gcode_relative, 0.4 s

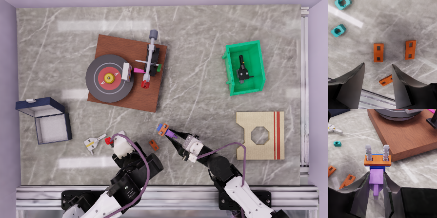R 269 -17 98, 51 85 -12, 86 -51 -2, 20. L 178 103 59, 31 13 -94, 50 -87 5, 45. Camera 359 1 856, 0 1 -100, 0 -100 -1

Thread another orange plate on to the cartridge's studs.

T1 G91 G1 X0.0 Y0.0 Z0.0 A0.0 B0.0 C0.0 S0.0
T2 G91 G1 X-0.1 Y0.2 Z-3.0 A0.3 B0.5 C-0.1 S43.8
